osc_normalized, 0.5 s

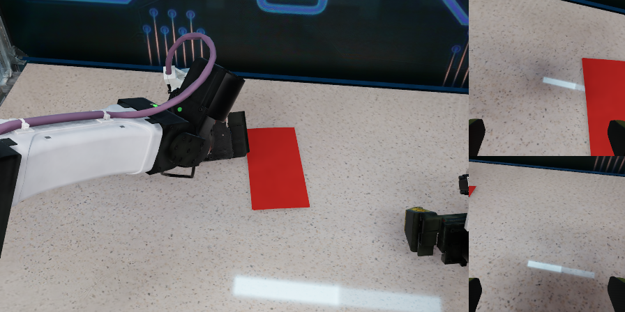R 384 -254 90, 89 16 -42, 19 -98 3, 93. L 458 120 126, 74 7 -67, 18 -98 10, 92. Camera -119 0 705, 68 8 -73, 12 -99 0

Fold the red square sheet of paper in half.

[0.000, 0.000, 0.000, 0.000, 0.000, 0.000, -1.00, -0.036, 0.044, 0.028, -0.008, -0.002, 0.008, -0.99]
